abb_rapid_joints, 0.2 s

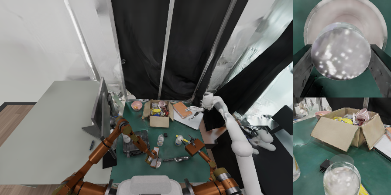R joints 78 -99 -56 -114 78 57 -65, 415 -366 229, 83 51 -20, 52 -85 0, 84. L joints -35 113 36 -100 -107 25 -19, 250 -75 128, 5 -12 -99, -96 26 -8, 39. Camera -59 18 1329, 68 -1 -74, 0 -100 0
T_ROB_R: MoveAbsJ [77.8,-99.2,-56.3,-114.1,77.5,56.8,-65.3], vmax, fine, tool0;
T_ROB_R: g_MoveTo 83.6;
T_ROB_L: MoveAbsJ [-35.2,112.8,36.1,-100.2,-106.6,25.4,-19.1], vmax, fine, tool0;
T_ROB_L: g_MoveTo 39.0;

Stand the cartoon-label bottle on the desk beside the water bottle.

T_ROB_L: MoveAbsJ [-28.6,113.7,40.5,-96.7,-105.4,20.5,-19.7], vmax, fine, tool0;
T_ROB_L: g_MoveTo 27.8;
